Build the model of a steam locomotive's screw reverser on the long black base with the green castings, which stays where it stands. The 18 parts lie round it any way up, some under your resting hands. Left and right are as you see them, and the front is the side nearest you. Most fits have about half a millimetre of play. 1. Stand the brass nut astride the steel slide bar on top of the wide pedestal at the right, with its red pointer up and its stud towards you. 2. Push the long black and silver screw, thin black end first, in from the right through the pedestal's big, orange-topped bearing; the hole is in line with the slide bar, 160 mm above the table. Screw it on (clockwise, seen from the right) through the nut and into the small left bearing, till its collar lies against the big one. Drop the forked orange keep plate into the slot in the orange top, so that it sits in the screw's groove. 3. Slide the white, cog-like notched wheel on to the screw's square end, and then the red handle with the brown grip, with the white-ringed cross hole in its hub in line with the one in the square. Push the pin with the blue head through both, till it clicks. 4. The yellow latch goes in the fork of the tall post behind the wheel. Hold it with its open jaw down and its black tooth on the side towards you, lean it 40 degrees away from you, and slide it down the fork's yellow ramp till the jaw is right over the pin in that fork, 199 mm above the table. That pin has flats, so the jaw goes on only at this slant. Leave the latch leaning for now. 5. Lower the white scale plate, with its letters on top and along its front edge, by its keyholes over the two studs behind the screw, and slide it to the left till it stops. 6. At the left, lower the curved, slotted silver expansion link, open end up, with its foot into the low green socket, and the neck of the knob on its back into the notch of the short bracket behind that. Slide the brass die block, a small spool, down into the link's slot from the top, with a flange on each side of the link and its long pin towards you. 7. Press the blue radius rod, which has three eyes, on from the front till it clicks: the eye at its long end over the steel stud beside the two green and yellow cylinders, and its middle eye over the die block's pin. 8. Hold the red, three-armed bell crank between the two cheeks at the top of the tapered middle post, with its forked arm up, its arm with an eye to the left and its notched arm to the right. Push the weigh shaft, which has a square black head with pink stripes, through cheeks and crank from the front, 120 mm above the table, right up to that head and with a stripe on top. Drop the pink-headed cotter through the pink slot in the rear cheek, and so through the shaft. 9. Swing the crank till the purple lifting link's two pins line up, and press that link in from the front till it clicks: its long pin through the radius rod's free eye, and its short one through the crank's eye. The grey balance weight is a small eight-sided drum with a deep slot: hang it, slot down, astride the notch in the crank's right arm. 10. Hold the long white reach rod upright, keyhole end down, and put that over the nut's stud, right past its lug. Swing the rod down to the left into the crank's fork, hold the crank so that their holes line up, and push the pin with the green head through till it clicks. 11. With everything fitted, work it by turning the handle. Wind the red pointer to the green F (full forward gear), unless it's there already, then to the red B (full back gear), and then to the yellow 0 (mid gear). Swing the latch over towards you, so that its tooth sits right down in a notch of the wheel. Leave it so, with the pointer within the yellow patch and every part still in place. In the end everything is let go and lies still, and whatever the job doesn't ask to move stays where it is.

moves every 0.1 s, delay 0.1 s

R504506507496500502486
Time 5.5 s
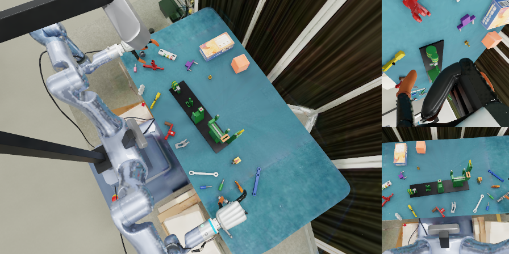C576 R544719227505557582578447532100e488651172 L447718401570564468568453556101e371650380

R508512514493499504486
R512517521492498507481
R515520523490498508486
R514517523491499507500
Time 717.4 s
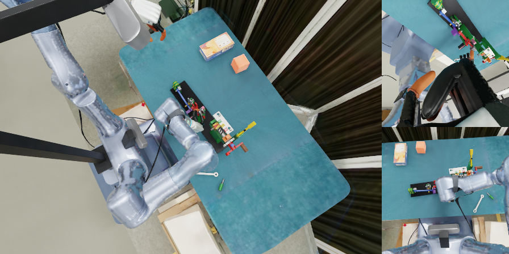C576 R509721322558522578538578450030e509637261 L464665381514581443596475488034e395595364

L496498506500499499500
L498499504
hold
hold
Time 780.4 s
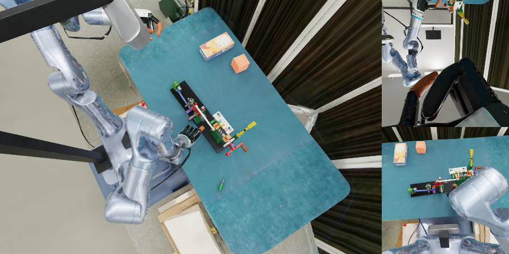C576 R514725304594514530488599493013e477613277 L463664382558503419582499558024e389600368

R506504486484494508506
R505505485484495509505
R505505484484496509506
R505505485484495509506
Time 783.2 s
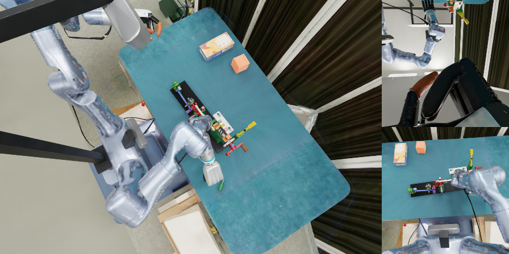C576 R527745252538589525544506410021e500640273 L463664382558503419582499558024e389600368

R507508479501481497500
R506508479502481496500
R505509479504480496500e496504504
R504510479504480496500e497513504
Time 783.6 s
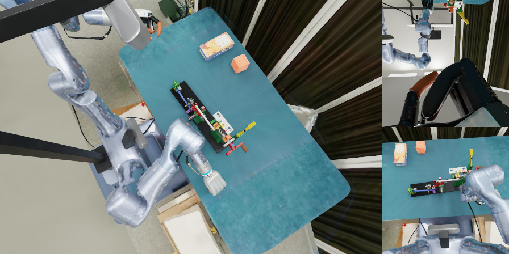C576 R530749243537585538566505425021e498639275 L463664382558503419582499558024e389600368

R502510477505482496500
R502510477505483495500
R501511476505483494500
R502511477507484493500
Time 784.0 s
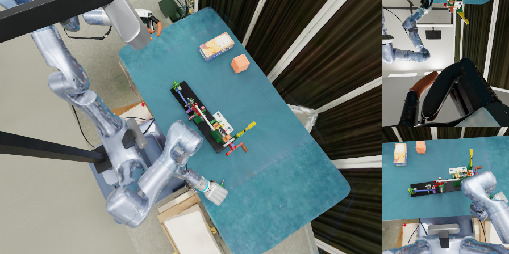C576 R533752235536576555582503442021e497649276 L463664382558503419582499558024e389600368

R498508485503490498500
R499508489502492497500
R505508491507492493500
R500509488504493496500e511532470
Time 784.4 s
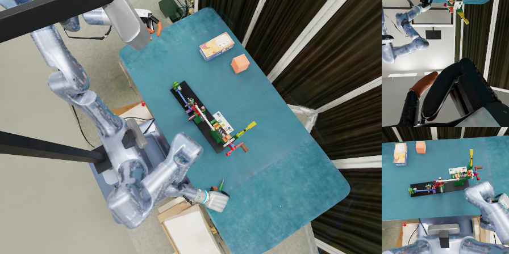C576 R535755229534567566589500454021e499666270 L463664382558503419582499558024e389600368

R501507497501496498500e513512478
R504505504
R503506507
R502505505501500500500
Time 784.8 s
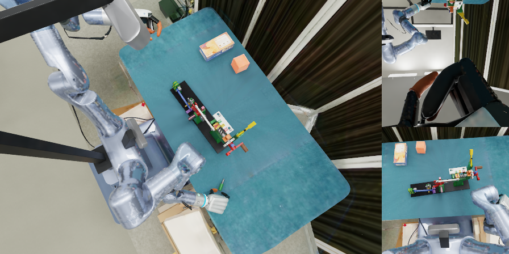C576 R535758228532565569591498459021e501673263 L463664382558503419582499558024e389600368

R503505505e508499490
R502506505e509499488
R502503504
R501501502
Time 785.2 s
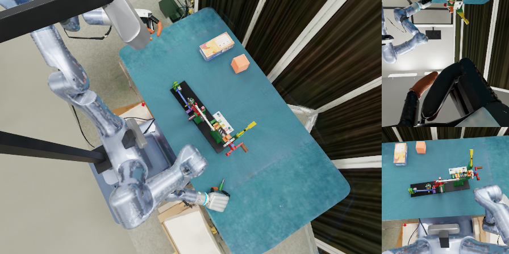C576 R536760230532565569591499459021e503673260 L463664382558503419582499558024e389600368

hold
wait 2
R501503502501498500500
R501505503
R501505503
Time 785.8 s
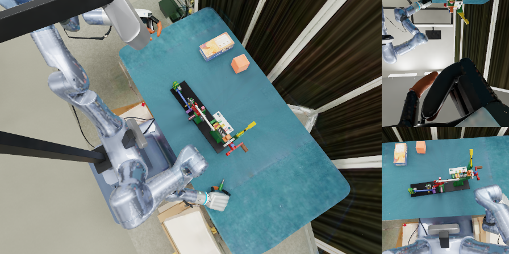C576 R537760230531564570592499460021e503673260 L463664382558503419582499558024e389600368

R502505504
R501503503e506499492
Re506499492
hold
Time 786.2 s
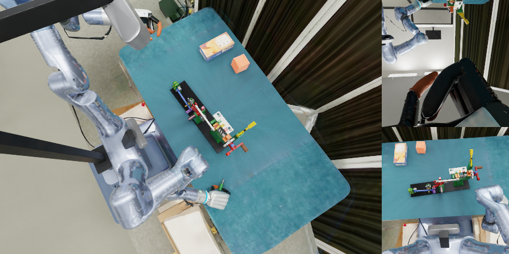C576 R537762232530564570592499461021e504673259 L463664382558503419582499558024e389600368

hold
hold
R500501501500500500492
R500502502500500500492
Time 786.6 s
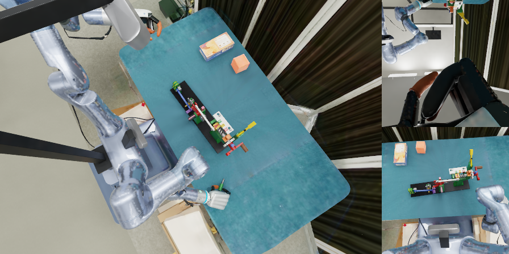C576 R537762232531564571592499461021e505673258 L463664382558503419582499558024e389600368

R500501501500500500482
R499501499499500500484
R499501499499500500489
R499500500500500500489
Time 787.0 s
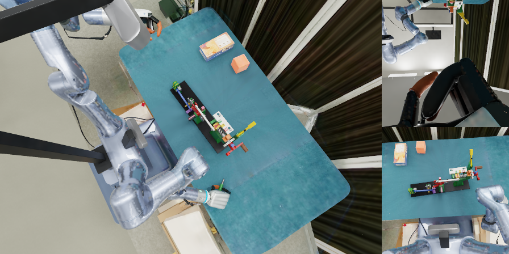C576 R538762232531564570592498461015e505673258 L463664382558503419582499558024e389600368

R499500500500500500489
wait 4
R500489500
R500477501
R506462511
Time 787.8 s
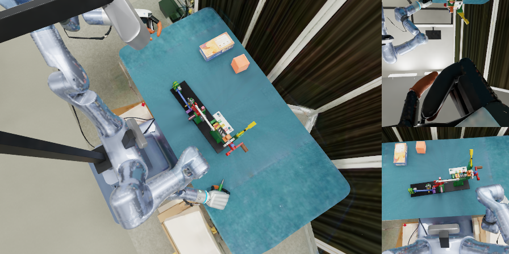C576 R537759232531564570592499460015e505670259 L463664382558503419582499558024e389600368

R508454519
R511451528502501500490e510438509
R510453531503503502490e506428504
R508453536506505503490
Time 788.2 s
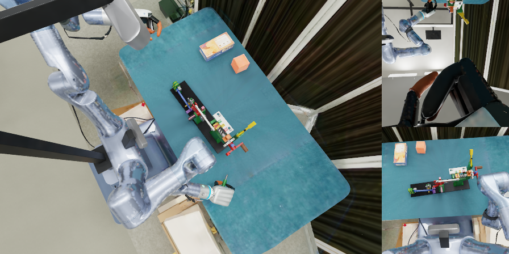C576 R540742240531564570592500460015e507650263 L463664382558503419582499558024e389600368

R505454536507505504490
R503456538508506505490
R501456539508507505490
R498457542509507505490
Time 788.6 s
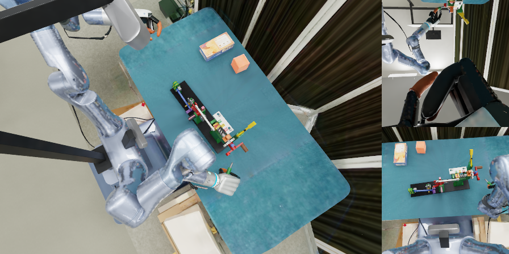C576 R541723254531562572588509454015e502619262 L463664382558503419582499558024e389600368

R498458543510508505490
R494461545510509506490e476461474
R491462546511509506490e482472475
R490470540511508506490
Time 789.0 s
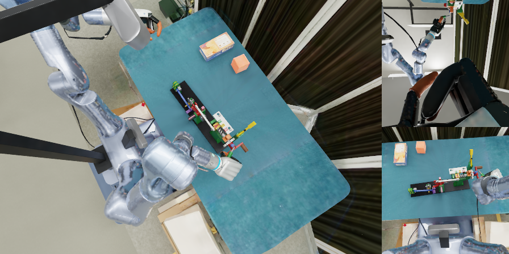C576 R539707272533557575582522447015e490599254 L463664382558503419582499558024e389600368

R490478533509507505490
R489482529507507505490
R493488519504505503490
R490491519505505503490
